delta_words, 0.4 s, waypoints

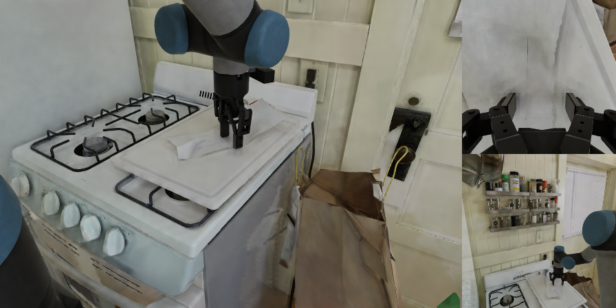R 0 330 633, -1 100 0, 47 0 -88, 56. Camera 394, 0 51 86, 100 0 0

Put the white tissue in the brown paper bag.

R down 1 close 44
